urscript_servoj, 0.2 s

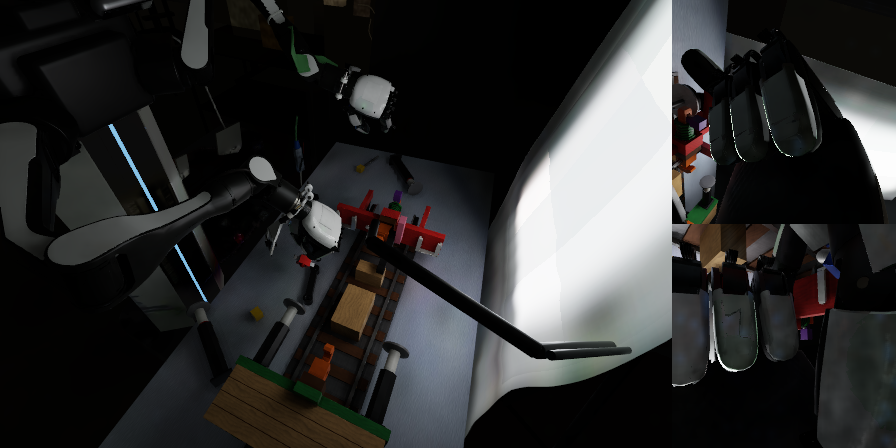R joints -12 -92 53 -57 -64 22, 335 79 94, -35 48 -80, -94 -21 28, 20, tips 39 92 67, 40 46 71, 23 74 8, 39 72 -5, 53 72 -17. L joints 45 -7 31 114 33 -50, 344 431 229, 19 1 -98, 98 11 19, 32, tips 27 -102 74, 31 -43 75, 20 -74 9, 32 -73 -5, 47 -73 -20. Camera 619 -317 679, -32 60 -73, 88 47 0
servoj([-0.2038, -1.6046, 0.9263, -0.9870, -1.1183, 0.3790]) # right
rq_move(202) # right
set_thumb([0.039, 0.092, 0.067]) # right
set_index([0.040, 0.046, 0.071]) # right
set_middle([0.023, 0.074, 0.008]) # right
set_ring([0.039, 0.072, -0.005]) # right
set_little([0.053, 0.072, -0.017]) # right
servoj([0.7790, -0.1170, 0.5369, 1.9934, 0.5723, -0.8707]) # left
rq_move(169) # left
set_thumb([0.027, -0.102, 0.074]) # left
set_index([0.031, -0.043, 0.075]) # left
set_middle([0.020, -0.074, 0.009]) # left
set_ring([0.032, -0.073, -0.005]) # left
set_little([0.047, -0.073, -0.020]) # left

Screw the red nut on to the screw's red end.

servoj([-0.2090, -1.6326, 0.9463, -1.0340, -1.1630, 0.3819]) # right
rq_move(255) # right
set_thumb([0.039, 0.093, 0.067]) # right
rq_move(154) # left
set_thumb([0.027, -0.101, 0.074]) # left
set_index([0.031, -0.044, 0.074]) # left
